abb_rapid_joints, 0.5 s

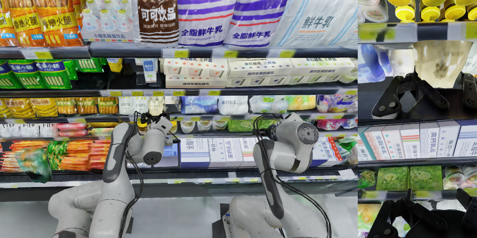R joints -4 -63 -6 -161 -4 127 -9, 350 -425 605, 48 -1 -88, -3 100 -2, 87. L joints 20 -55 -58 -158 23 175 -74, 444 115 593, 91 11 -41, -11 99 2, 68. Camera -134 -28 1462, 52 2 -85, 7 -100 2
T_ROB_R: MoveAbsJ [-3.9,-62.7,-6.1,-161.3,-3.8,127.5,-9.4], vmax, fine, tool0;
T_ROB_R: g_MoveTo 87.0;
T_ROB_L: MoveAbsJ [20.0,-54.8,-58.2,-158.3,23.2,174.9,-74.1], vmax, fine, tool0;
T_ROB_L: g_MoveTo 68.0;

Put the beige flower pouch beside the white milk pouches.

T_ROB_L: MoveAbsJ [33.2,-48.6,-63.9,-151.3,24.6,180.5,-73.9], vmax, fine, tool0;
T_ROB_L: g_MoveTo 27.5;
